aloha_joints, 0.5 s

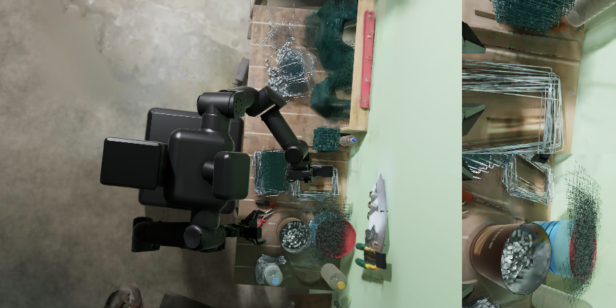R joints 55 -7 -3 -141 -4 27 3, 257 -230 162, 81 10 -58, 12 -99 1, 107. L joints -30 17 -55 -85 93 29 75, 435 32 73, 37 6 -93, 15 -99 0, 60. Camera 47 57 2085, 1 0 -100, 99 11 1
[-0.524, 0.300, -0.962, -1.491, 1.626, 0.500, 1.313, 0.56, 0.961, -0.120, -0.054, -2.468, -0.073, 0.467, 0.059, 1.00]

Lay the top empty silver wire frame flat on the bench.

[-0.522, 0.293, -0.969, -1.467, 1.613, 0.493, 1.293, 0.56, 0.961, -0.120, -0.054, -2.468, -0.073, 0.467, 0.059, 1.00]
